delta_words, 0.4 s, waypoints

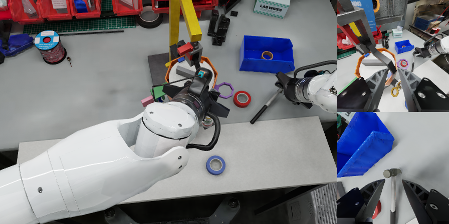R 381 857 503, -13 86 49, 70 43 -57, 37. L 92 616 362, 32 64 70, 91 1 -42, 21. Camera 899, 0 90 44, 100 0 0

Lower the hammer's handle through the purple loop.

R left 1 down 10 away 3 tipaway 0 open 1 L right 6 down 10 away 8 tipaway 0
